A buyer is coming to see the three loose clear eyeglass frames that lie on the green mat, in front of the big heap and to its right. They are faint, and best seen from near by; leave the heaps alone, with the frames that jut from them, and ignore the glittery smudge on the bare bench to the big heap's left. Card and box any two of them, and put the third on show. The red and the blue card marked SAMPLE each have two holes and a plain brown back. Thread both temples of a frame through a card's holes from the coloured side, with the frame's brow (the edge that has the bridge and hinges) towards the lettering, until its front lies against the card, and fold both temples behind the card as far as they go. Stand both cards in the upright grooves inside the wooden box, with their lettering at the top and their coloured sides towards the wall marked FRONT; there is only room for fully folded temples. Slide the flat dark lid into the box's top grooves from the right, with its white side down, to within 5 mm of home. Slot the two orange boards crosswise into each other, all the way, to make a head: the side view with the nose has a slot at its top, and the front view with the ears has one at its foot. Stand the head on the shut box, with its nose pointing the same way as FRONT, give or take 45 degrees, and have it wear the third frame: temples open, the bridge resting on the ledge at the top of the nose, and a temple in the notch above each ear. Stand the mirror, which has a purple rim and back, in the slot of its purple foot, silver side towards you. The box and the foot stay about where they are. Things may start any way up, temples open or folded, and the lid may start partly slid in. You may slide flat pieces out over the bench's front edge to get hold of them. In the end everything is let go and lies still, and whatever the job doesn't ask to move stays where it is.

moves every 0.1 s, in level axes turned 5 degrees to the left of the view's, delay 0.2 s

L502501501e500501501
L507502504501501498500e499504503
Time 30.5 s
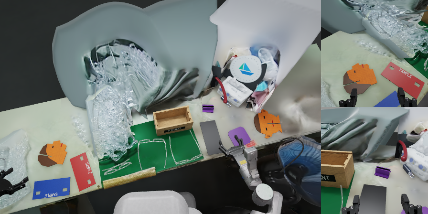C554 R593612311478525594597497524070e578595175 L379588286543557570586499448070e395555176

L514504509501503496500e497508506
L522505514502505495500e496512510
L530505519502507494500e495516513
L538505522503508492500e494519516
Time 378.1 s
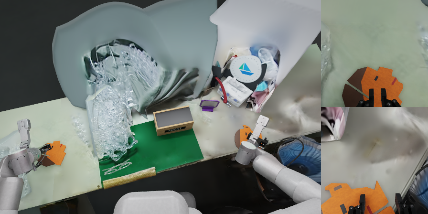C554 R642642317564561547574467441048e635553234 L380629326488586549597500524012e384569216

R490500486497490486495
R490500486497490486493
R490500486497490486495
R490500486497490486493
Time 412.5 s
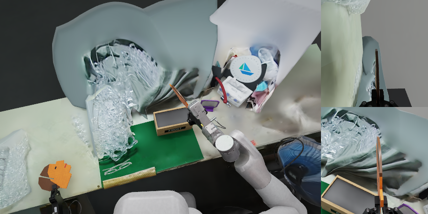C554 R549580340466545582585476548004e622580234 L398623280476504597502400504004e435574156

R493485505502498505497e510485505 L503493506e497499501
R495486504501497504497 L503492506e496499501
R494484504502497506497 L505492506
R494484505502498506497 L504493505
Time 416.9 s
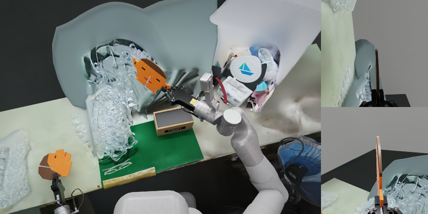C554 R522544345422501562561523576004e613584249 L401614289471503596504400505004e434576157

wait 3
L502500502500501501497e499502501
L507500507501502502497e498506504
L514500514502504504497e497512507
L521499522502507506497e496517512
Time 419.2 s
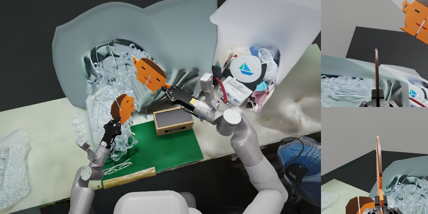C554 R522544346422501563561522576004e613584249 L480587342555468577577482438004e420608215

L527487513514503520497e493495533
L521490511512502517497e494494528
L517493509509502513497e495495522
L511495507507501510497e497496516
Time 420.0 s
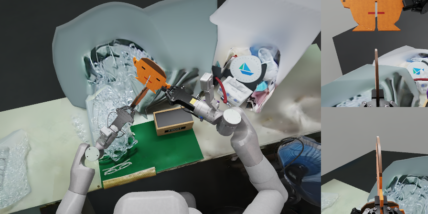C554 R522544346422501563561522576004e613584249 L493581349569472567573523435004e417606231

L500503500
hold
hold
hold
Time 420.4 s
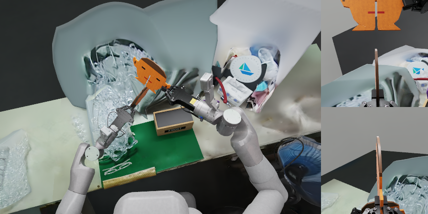C554 R522544346422501563561522576004e613584249 L493581349569472567572523435004e417606232

hold
R498506500499499499497
R496511500
R495513500
R496509499
R496508499
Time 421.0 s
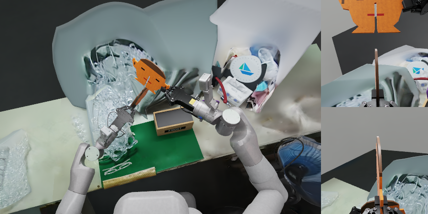C554 R521546346422502562561522576004e612584249 L493582349569472567572523435004e417606232

R496508500
R496510499
R496510499
R496510499
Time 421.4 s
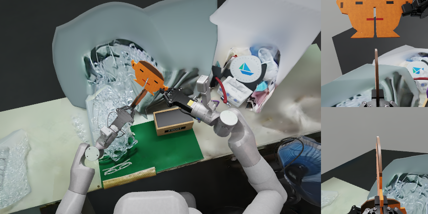C554 R520548346422502562561522576004e612585248 L493582349569472567572523435004e417606232

R497508499
R498506500
R499504500
R499502499
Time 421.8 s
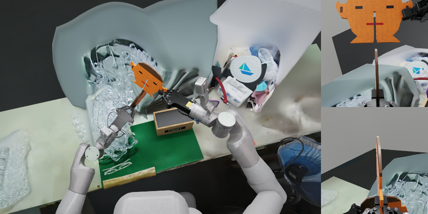C554 R519550346422502562561522576004e612586248 L493582349569472567572523435004e417606232

R499502499
R499502499
R499502499
hold
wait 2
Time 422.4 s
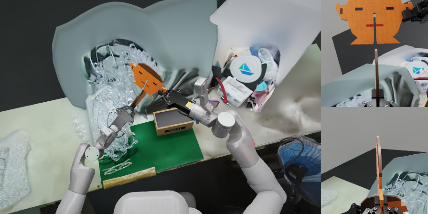C554 R519551346422502562561523576004e612586247 L493582349569472567572523435004e417606232

hold
R500504500
R499508500500501499497
R498510500
R497509500
R497511500
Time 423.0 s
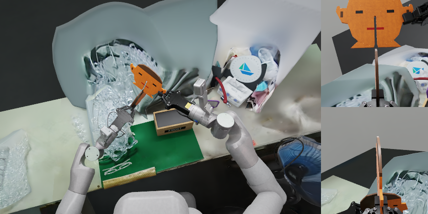C554 R518553345422503563562522576004e612587247 L493582349569472567572523435004e417606232

R496513500
R495519500
R493522500
R493522500
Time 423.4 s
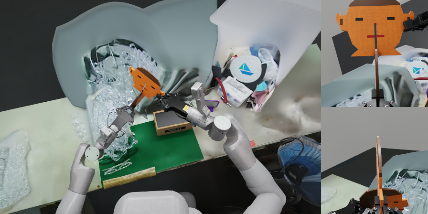C554 R516559345422502563562522576004e611588245 L493582349569472567572523435004e417606232

R494520500
R495517500
R496516500
R497512500
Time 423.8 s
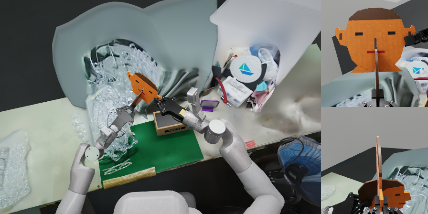C554 R514566345422503563562522576004e610590244 L493582349569472567572523435004e417606232

R497510501
R497509501
R497509500
R496513500
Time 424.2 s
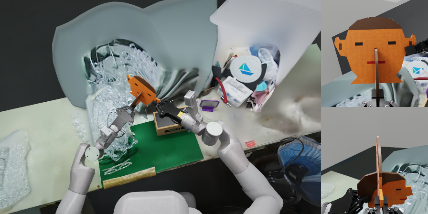C554 R512571345422503563562522576004e609591242 L493582349569473567572523435004e417606232

R495516500
R494519499
R494519499
R496512500
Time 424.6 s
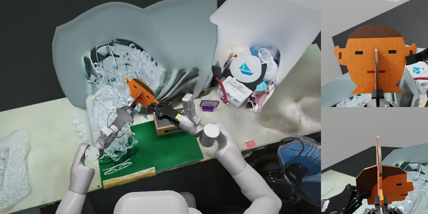C554 R511576345422503563562522576004e608592242 L493582349569472567572523435004e417606232

R497510500e494506497
R497510500
R496510500
R497509500
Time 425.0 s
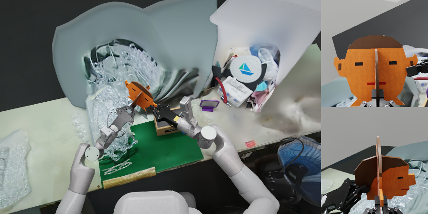C554 R509580345422503563562522576004e606594241 L493582349569472567572523435004e417606232

R498507500
R498508500
R498507500
R498507500
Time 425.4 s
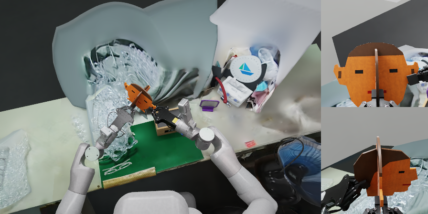C554 R508584345422503563562522576004e605595240 L493582349569472567572523435004e417606232

R498506500
R499504500
hold
hold
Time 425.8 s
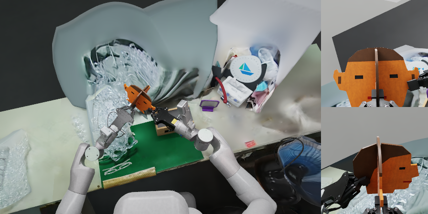C554 R507586345422503563562522576004e605596240 L493582349569472567572523435004e417606232

hold
R500500500500500500515
R500500500500500500515
R500500500500500500512
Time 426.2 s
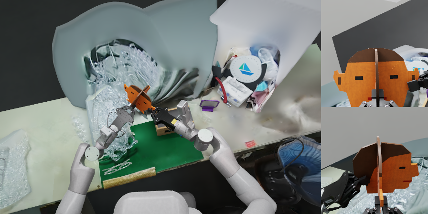C554 R507586345422503563562522576005e605596240 L493582349569472567572523435004e417606232

hold
hold
hold
hold
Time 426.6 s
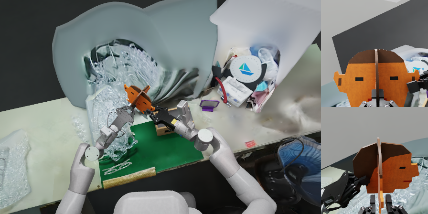C554 R507586345422503563562522576017e606595238 L493582349569472567572523435004e417606232

R512499491
R523498482499499501500
R529492482498494501500
R527487485497490500500
R527477492496487500500
R525471494495484501500
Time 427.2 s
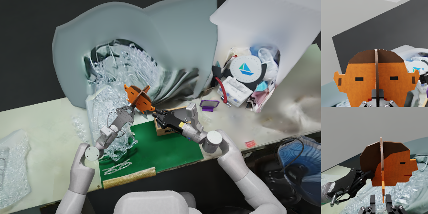C554 R516583337417503555554526580017e612591236 L493582349569472567572523435004e417606232

R526467498496483501505
R526467498496483501505
R526466498496483502505
R524466498496483502500
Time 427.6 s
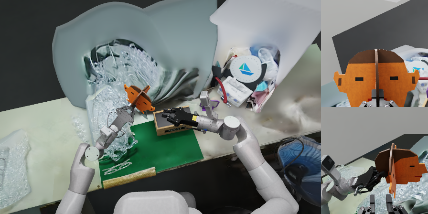C554 R524571333405504530530535589021e618582241 L493582349569472567572523435004e417606232

R524466498495483501500
R524465498496483501500
R515477502498491501500
R504489505
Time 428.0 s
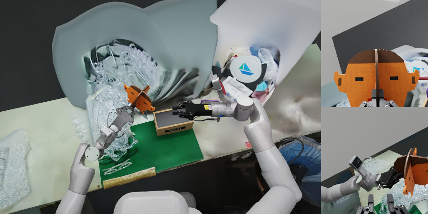C554 R534558330400502502503543590024e619574251 L493582349569472567572523435004e417606232

R499498501
hold
hold
hold
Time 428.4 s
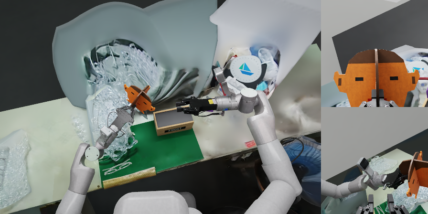C554 R535557330400502502502543590024e619571254 L493582349569472567572523435004e417606232

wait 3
L502502501498501499497e502501500
L506507501491505496497e505503502
L510509498483512492497e509504504
L515504491478518488497e512505505
L518493481477524483498e515506507
L517478469478529478498e517506507
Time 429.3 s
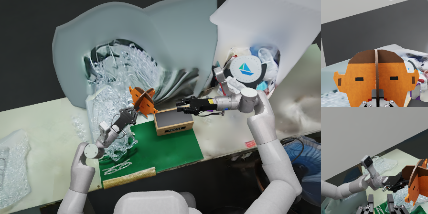C554 R535557330400502502502543590024e619571254 L498585346578480560561499420004e420607233

L509463464482530475498e516505507
L500455463487527475498e514504506
L493458469491522479498e512503505
L492472481496514486498e508502504
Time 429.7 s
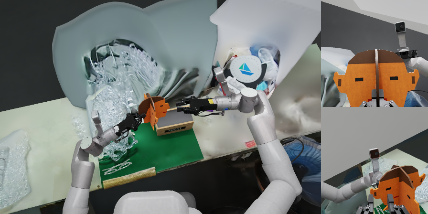C554 R535557330400502502502543590024e619571254 L503572330588463529514461409004e426609235

L495488495499505494498e504501503
L499498501
hold
hold
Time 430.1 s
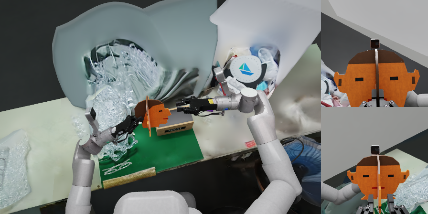C554 R535557330400502502502543590024e619572255 L502566325586453520498457410004e428610236

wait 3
R490501500
R479502500
R475502498
R478503498
R483502498
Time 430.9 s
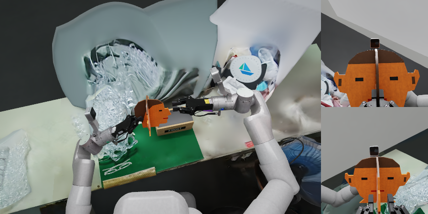C554 R529557331400502502503543590024e617573256 L502566325586453520498457410004e428610236

R490501498
R492501498
R491502499e501498501
R491502498e501498501
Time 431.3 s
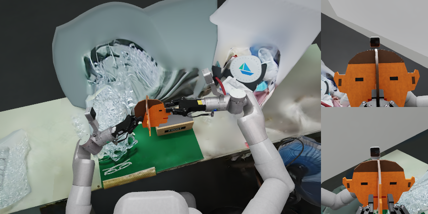C554 R523558331400502502503544590024e615574257 L502566325586453520498457410004e428610236

R493501499
R493500500
R492500499
R493500499
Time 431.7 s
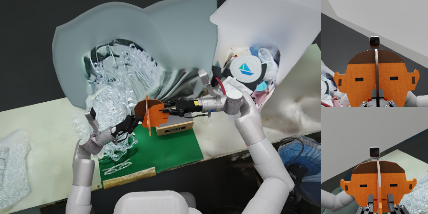C554 R520559331400502502503544590024e615574258 L502566325586453520498457410004e428610236

R496499499500500500477
R499500499500500499477
R500500499500500500487
hold
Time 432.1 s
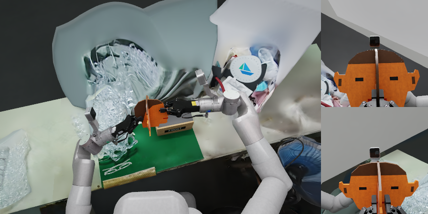C554 R519559330400502502503544590004e614575258 L502566325586453520498457410004e428610236

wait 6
L500500500500500500522
L500500500500500500522
L500500500500500500517
hold
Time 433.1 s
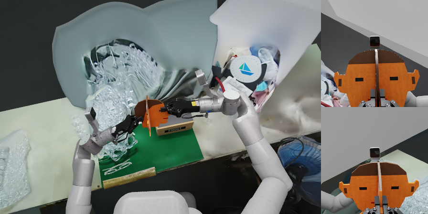C554 R519559330400502502503544590004e614575258 L502566325586453520498457410021e428610236

hold
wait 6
R512498501501501499497
R524497502
R524502504502506498497
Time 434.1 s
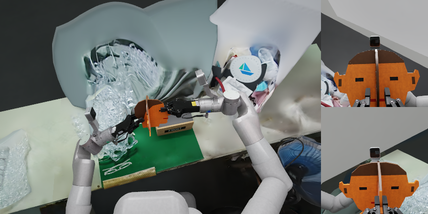C554 R521558330400502502503544590004e616574256 L502566325586453520498457410024e428610236

R518508506503511498497
R513514502504513497497
R511518502505515496497
R509519501505516496497
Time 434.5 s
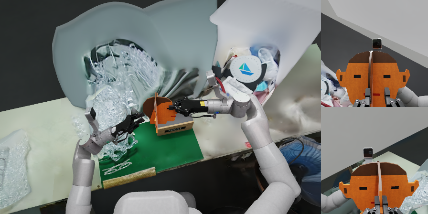C554 R528560332401505515516539591004e620574250 L502566325586453520498457410024e428610236

R507521500504516497497
R506522500504516497497
R506522500505516496497
R506522499505516496497
